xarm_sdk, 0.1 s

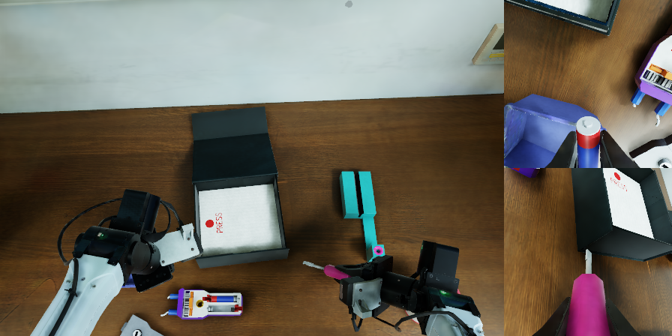R 258 -180 112, 43 73 -53, 81 -5 59, 21. L 292 179 128, 18 -8 -98, -92 -37 -14, 13. Camera 60 -7 941, 47 0 -88, -3 -100 -1
right.set_servo_cartesian([258.1, -179.7, 112.2, 132.2, -37.6, 120.2])
right.set_gripper_position(172)
left.set_servo_cartesian([292.3, 178.9, 127.9, -171.9, -8.1, -69.4])
left.set_gripper_position(108)

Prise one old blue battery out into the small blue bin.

right.set_servo_cartesian([258.0, -179.8, 112.1, 132.2, -37.6, 120.2])
right.set_gripper_position(60)
left.set_servo_cartesian([299.6, 210.7, 117.8, -170.7, -6.4, -66.3])
left.set_gripper_position(0)
